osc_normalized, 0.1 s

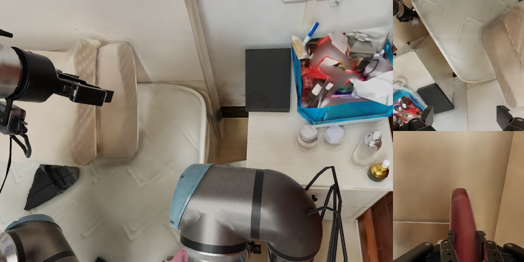R 325 13 258, 31 13 -94, -43 90 -2, 34. L 376 304 910, 49 -2 -87, 1 100 -2, 87. Camera 218 -119 1356, 32 38 -87, 50 -85 -19

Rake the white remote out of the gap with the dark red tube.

[0.121, 0.095, -0.077, 0.059, -0.126, 0.017, 1.00, 0.000, 0.000, 0.000, 0.000, 0.000, 0.000, -0.99]
